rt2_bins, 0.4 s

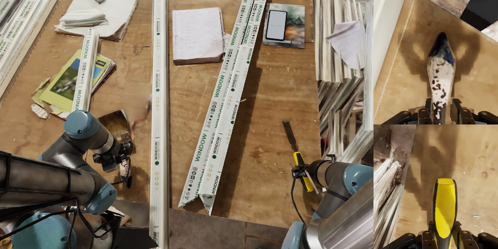R 325 -284 36, 33 9 -94, -27 96 0, 30. L 274 351 31, 0 0 -100, -50 86 0, 35. Camera 73 -2 866, 40 15 -91, 16 -98 -9

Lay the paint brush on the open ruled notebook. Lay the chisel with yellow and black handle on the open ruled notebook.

0 147 144 178 128 128 128 255 134 129 166 128 128 128 254
